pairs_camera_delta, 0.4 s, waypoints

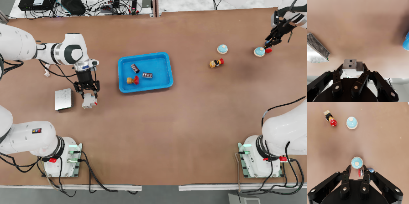R 698 -367 1117, -15 34 93, 25 -90 37, 46. L -367 -28 1063, 5 86 51, 100 -4 -3, 68. Camera 1029, -6 -38 -92

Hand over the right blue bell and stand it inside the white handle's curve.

R: position x=+0 y=+1 z=+4 rotation rx=+0.2 ry=+0.0 rz=-0.1 grip=-1 | L: position x=+0 y=+0 z=+6 rotation rx=-0.6 ry=+1.1 rz=+0.7 grip=-40
